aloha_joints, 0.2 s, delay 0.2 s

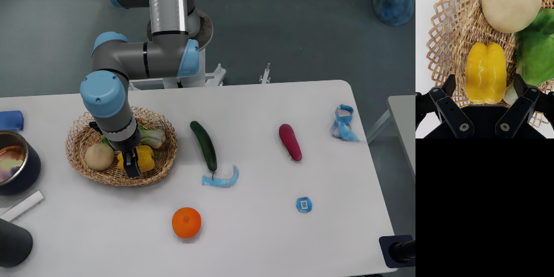R joints 118 -108 -110 -52 91 83, 535 141 65, 0 -1 -100, -82 -58 1, 88. Camera 778 459 856, -42 -19 -89, -41 91 0
[2.066, -1.885, -1.919, -0.909, 1.580, 1.450, 1.00]

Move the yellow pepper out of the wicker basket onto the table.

[2.066, -1.902, -1.930, -0.887, 1.580, 1.451, 1.00]
